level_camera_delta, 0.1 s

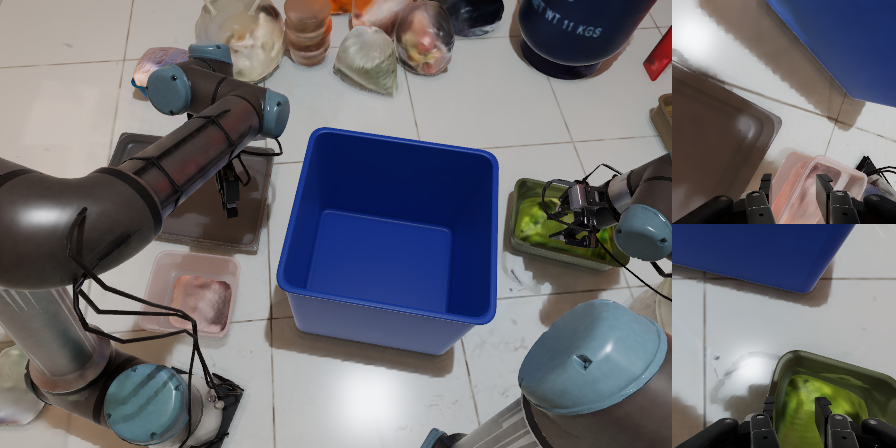R 467 878 446, -26 95 16, 1 -16 99, 37. L -210 877 483, 2 81 -59, 39 -55 -74, 40. Camera 1016, 1 89 45, 100 -1 0

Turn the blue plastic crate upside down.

R442473542501467532520 L546485557470465514511
